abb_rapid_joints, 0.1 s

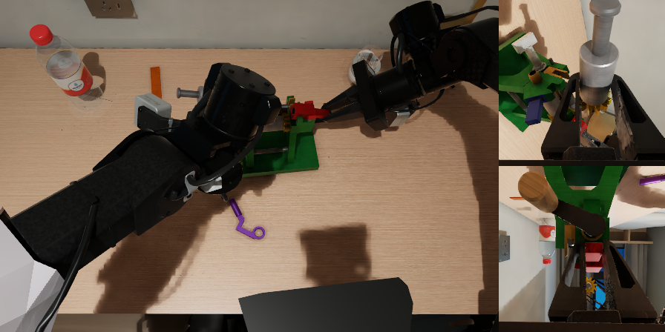R joints 13 121 -104 49 49 111, 397 -113 133, 2 80 -61, -100 2 -1, 14. L joints -48 107 -91 20 39 -101, 393 64 216, 81 -6 -59, 55 -27 79, 25. Camera 100 56 683, 37 -4 -93, -12 -99 0
T_ROB_R: MoveAbsJ [13.4,121.2,-104.3,49.0,49.0,111.0], vmax, fine, tool0;
T_ROB_R: g_MoveTo 13.9;
T_ROB_L: MoveAbsJ [-48.5,107.3,-91.5,20.1,39.1,-100.6], vmax, fine, tool0;
T_ROB_L: g_MoveTo 25.2;

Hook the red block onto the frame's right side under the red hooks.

T_ROB_R: MoveAbsJ [13.4,121.3,-104.4,49.1,49.1,111.0], vmax, fine, tool0;
T_ROB_R: g_MoveTo 0.0;
T_ROB_L: MoveAbsJ [-51.1,112.4,-94.6,20.8,41.1,-102.9], vmax, fine, tool0;
T_ROB_L: g_MoveTo 0.0;
